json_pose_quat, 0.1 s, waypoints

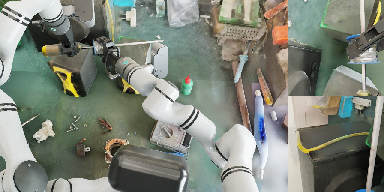R 467 216 236, 60 69 -42, -45 -15 -88, 40. L 441 297 248, 17 -2 -99, -94 -31 -15, 24. Camera -89 -41 1106, 44 10 -89, 22 -98 0
{"right": {"position": [0.467, 0.216, 0.236], "rotation": [0.525, -0.747, 0.388, -0.126], "gripper": 0.040}, "left": {"position": [0.441, 0.297, 0.248], "rotation": [0.043, -0.807, 0.585, -0.073], "gripper": 0.024}}

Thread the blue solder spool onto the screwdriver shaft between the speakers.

{"right": {"position": [0.466, 0.222, 0.236], "rotation": [0.524, -0.751, 0.380, -0.130], "gripper": 0.000}, "left": {"position": [0.446, 0.284, 0.248], "rotation": [0.045, -0.804, 0.589, -0.075], "gripper": 0.000}}
